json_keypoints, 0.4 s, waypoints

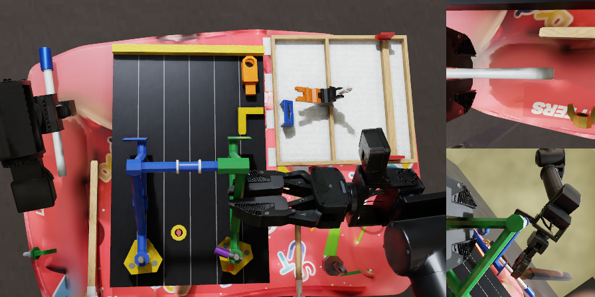R 328 -74 132, 1 100 0, 79 -1 -61, 14. L 483 231 38, 28 5 -96, -16 99 0, 14. Camera 301 7 858, 14 -8 -99, -1 -100 8
{"right": {"points": [326.7, -193.6, 132.1, 314.6, -73.4, 142.3, 341.4, -73.8, 121.5]}, "left": {"points": [450.3, 225.8, 153.2, 480.6, 247.9, 37.9, 486.0, 214.7, 37.9]}}

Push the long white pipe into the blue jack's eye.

{"right": {"points": [324.3, -192.2, 129.9, 317.3, -72.1, 135.1, 333.0, -72.3, 122.8]}, "left": {"points": [416.2, 220.8, 179.7, 455.1, 234.6, 66.6, 463.2, 216.5, 68.9]}}
